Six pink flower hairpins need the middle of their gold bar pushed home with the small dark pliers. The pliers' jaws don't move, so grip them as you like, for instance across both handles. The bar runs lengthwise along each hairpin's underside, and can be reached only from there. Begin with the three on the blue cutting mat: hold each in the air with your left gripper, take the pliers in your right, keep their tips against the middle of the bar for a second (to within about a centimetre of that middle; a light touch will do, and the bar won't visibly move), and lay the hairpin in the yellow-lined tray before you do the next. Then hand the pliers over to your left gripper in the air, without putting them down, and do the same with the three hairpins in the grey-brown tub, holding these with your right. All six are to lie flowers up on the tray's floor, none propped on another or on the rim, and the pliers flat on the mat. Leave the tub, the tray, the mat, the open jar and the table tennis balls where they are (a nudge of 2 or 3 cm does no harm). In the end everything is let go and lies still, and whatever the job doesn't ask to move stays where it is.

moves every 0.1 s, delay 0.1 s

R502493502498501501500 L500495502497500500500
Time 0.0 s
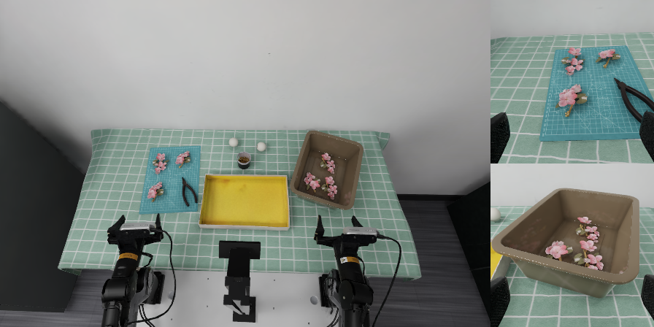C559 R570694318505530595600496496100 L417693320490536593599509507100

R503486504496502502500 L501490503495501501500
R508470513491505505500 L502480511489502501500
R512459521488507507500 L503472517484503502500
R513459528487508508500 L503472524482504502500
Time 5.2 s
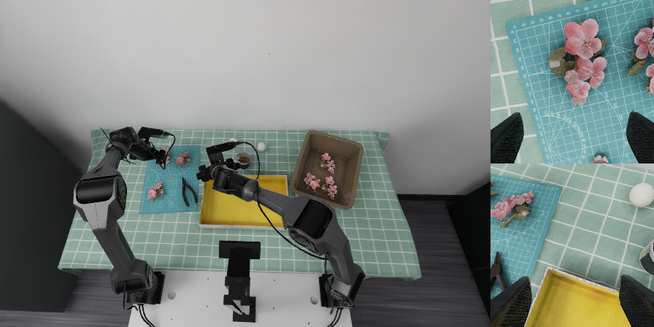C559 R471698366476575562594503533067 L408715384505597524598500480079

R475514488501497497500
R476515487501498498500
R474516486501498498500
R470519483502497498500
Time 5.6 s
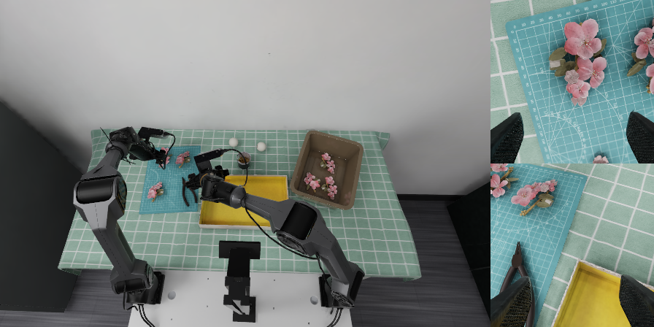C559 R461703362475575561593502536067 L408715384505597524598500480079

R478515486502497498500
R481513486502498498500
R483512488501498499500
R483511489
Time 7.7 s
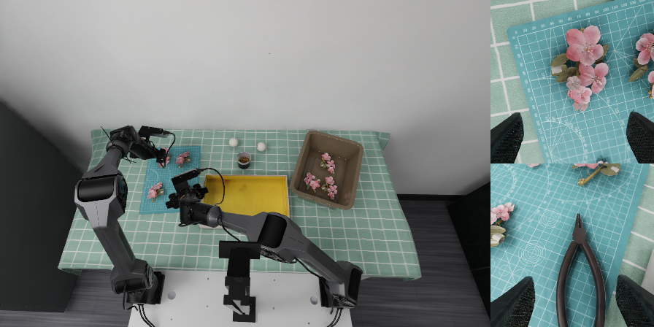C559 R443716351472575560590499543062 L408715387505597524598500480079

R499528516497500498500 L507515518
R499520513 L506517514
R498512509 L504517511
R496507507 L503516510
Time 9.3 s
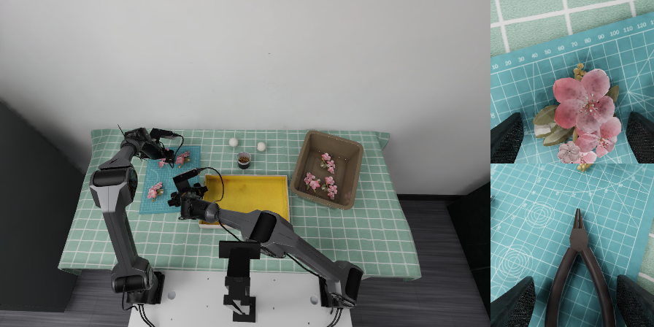C559 R441727357473577558590499543061 L411730395506597522597499478079

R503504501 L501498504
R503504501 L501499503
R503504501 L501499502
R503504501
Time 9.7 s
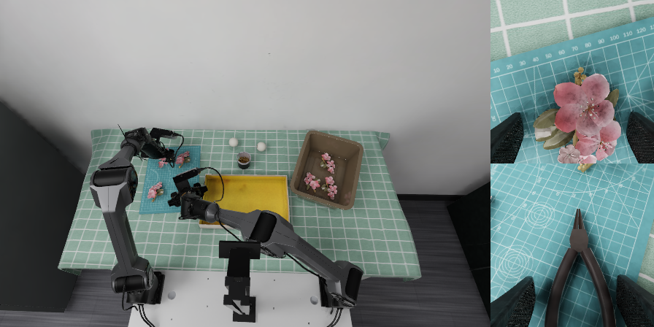C559 R441727357472577558590499544061 L411730395505597523598500478079

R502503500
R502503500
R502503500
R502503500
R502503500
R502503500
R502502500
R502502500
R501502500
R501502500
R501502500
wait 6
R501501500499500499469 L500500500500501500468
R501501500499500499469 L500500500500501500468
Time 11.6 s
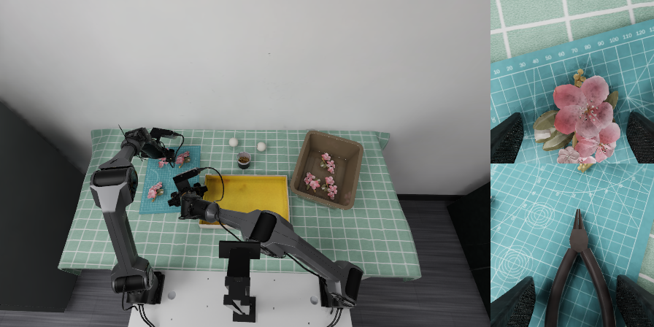C559 R442727357473577558590499543054 L411730396505597524598500478072

R498499498500500500482 L500500500500501500482
R498498497500500500484 L500500500500501500488
R498498498500500500484 L500500500500501500488
R498498498500500500484 L500500500500500500488
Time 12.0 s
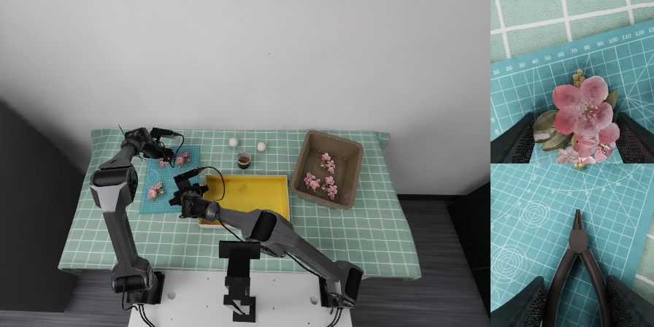C559 R442727357473577558590499544046 L411730396506597524598500478059

R498490498
R499483498
R506471500499499499490
R512459503498498498490
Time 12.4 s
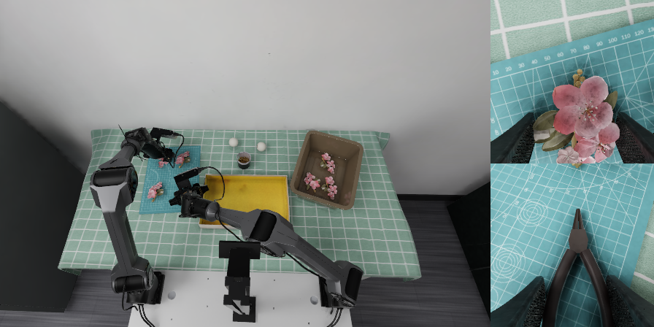C559 R443727357475578557590498543046 L411730396506597524598500478059

R513454504
R518449508498496500490 L500495500
R522446509498495501490 L500490500
R526445509497493500490 L500485500
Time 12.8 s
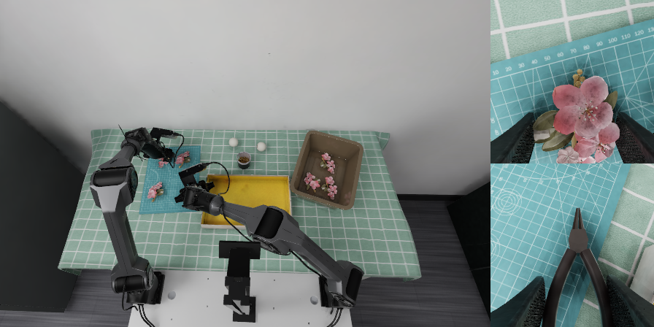C559 R450723357480584551590495543046 L411730396506597524598500478059

R517452508500494502490 L499486500
R518453506500493502490 L501477499
R520453503499492503490 L503471498500500499490
R526450502497491503490 L505465497
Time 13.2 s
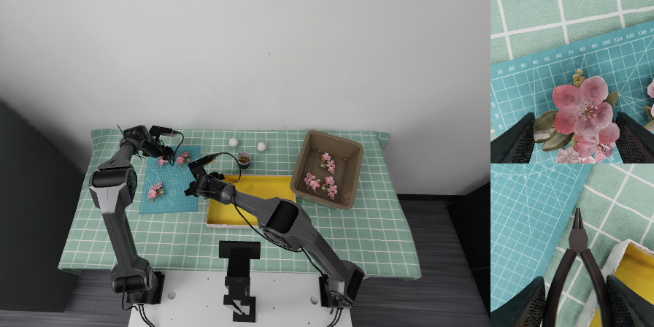C559 R461717359483589543588494546046 L412726396506597523598499478059

R518453503499493504490 L504471498
R519454501500492504490 L513477495499499497490
R522455497499490505490 L522480491498499494490
R528454494498489505490 L529480488498499492490
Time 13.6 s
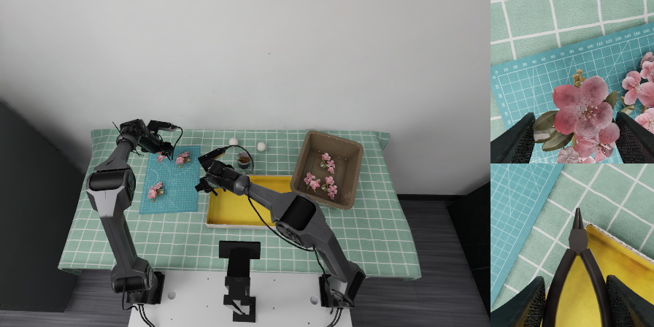C559 R471710358482592535586497551046 L415717395508597523598497478059

R519457498500491505490 L524484490498499493490
R519458495500490507490 L528487487498498491490
R522459491500489507490 L533490483497498489490
R528458488499488508490 L539489480496498487490
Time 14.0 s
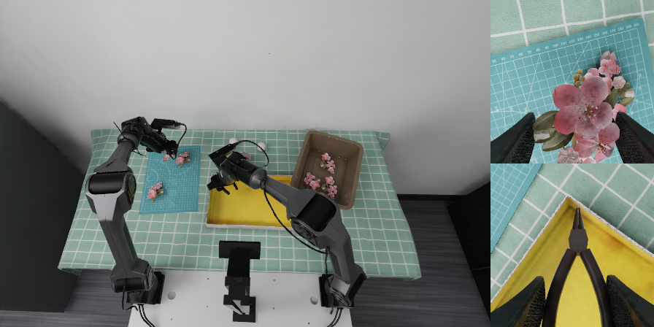C559 R481705355479595525581502558046 L423713392516596522597488479059

R519461493501490508490 L531491485497499490490
R519463490501489509490 L531490484497498490490
R521464486501488510490 L534489481496498490490
R526464482500486511490 L539488478496498488490
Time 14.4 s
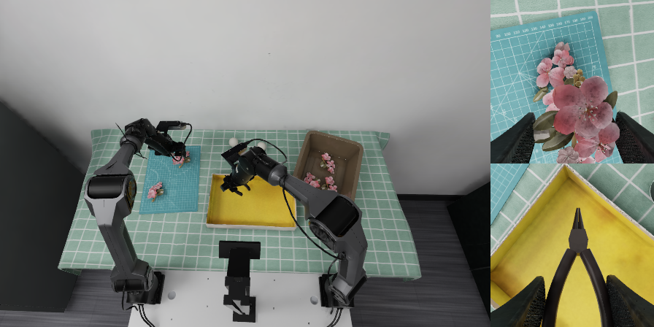C559 R492699350472595514574512566046 L435709386528594520595476482059

R517467488503489510490 L530490483497498491490
R514468487504489511490 L529489482496498490490
R515470484504489513490 L531488479495498489490
R519470481503488515490 L537486475495498487490
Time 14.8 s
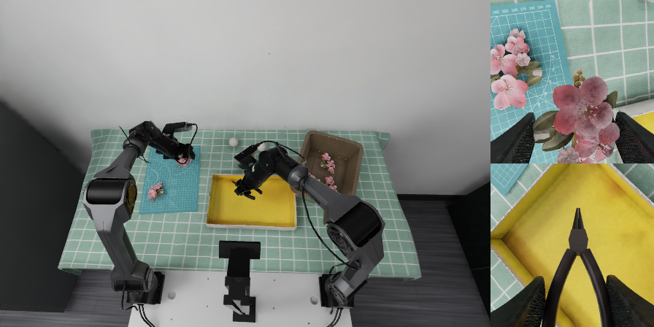C559 R499696344464593506567521571046 L443707382536592518593467485059

R512472487505490512490 L529489481496499490490
R509473488506491513490 L529488480496499490490
R509474486507491514490 L530487477495498489490
R512475483507490516490 L535485472494498487490
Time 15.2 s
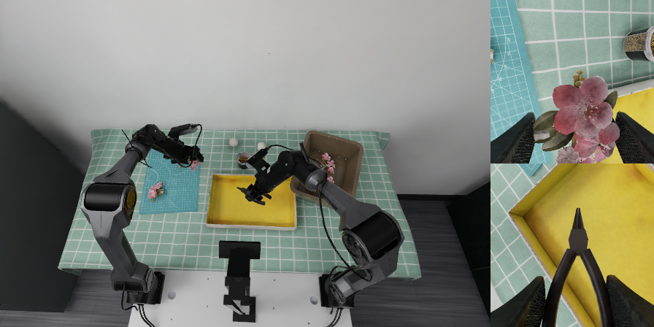C559 R505693338454589500558531576046 L453703376546588516589456488059

R507476489508492513490 L527488479495499490490
R505477490510493513490 L527487478495499490490
R506477490511493515490 L529485475494499489490
R508478488511493517490 L533483470493498487490
